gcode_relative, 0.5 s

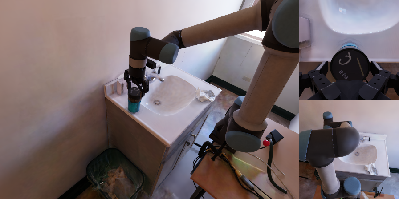R 454 253 122, 0 0 -100, -100 0 0, 85. Camera 28 716 626, 44 -61 -65, -74 -66 12

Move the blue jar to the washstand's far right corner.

G91 G1 X-0.3 Y-0.4 Z-6.2 A0.0 B0.0 C0.0 S80.5
